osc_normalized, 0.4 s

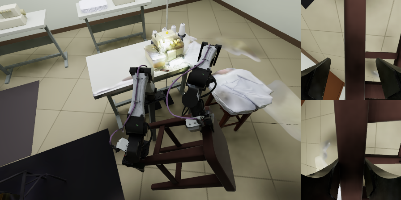R -434 98 235, -80 -4 -60, 36 77 -53, 40. L -407 402 85, -21 21 -95, 81 -51 -29, 87. Camera -615 403 844, 58 -18 -80, -36 -93 -5

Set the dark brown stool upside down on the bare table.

[0.000, 0.000, 0.000, 0.000, 0.000, 0.000, 1.00, -0.004, 0.004, -0.034, 0.000, 0.003, -0.001, -1.00]
